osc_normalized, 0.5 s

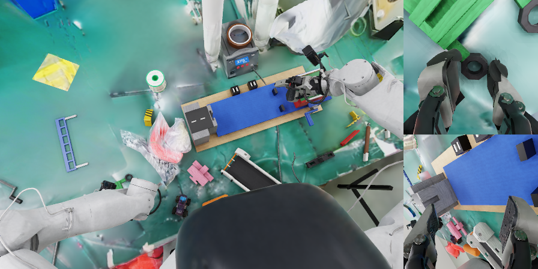R 475 -330 144, 35 60 -72, -34 -63 -70, 70. L 258 246 16, 11 24 -97, 86 -50 -3, 26. Camera 193 25 1044, 21 -5 -98, -25 -97 0

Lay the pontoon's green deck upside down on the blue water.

[0.000, 0.000, 0.000, 0.000, 0.000, 0.000, -0.17, -0.001, 0.005, 0.186, -0.003, 0.003, 0.014, 1.00]
